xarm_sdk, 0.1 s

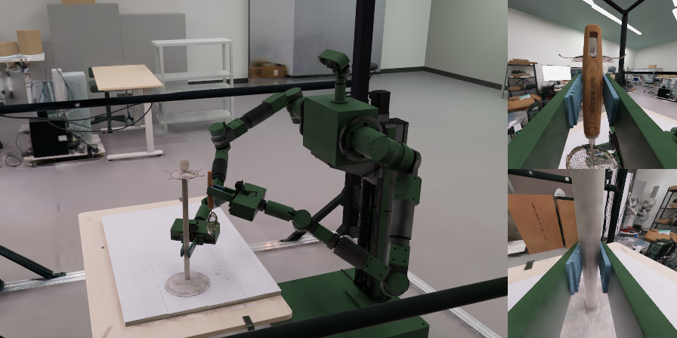R 726 210 122, 49 86 -16, 87 -50 2, 18. L 646 259 345, 81 -54 23, -56 -83 1, 22. Base. Camera 1042 1682 948, -33 -88 -34, -94 35 0
right.set_servo_cartesian([726.4, 210.0, 121.6, 172.3, -80.7, 68.0])
right.set_gripper_position(173)
left.set_servo_cartesian([645.8, 259.0, 345.1, 1.3, -76.5, 144.9])
left.set_gripper_position(222)
base.move(0.0, 0.0, 0.0)

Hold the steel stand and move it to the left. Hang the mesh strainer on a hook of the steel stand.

right.set_servo_cartesian([726.4, 209.8, 121.6, 172.2, -80.6, 68.1])
right.set_gripper_position(0)
left.set_servo_cartesian([651.7, 255.9, 344.4, 1.6, -76.6, 144.5])
left.set_gripper_position(0)
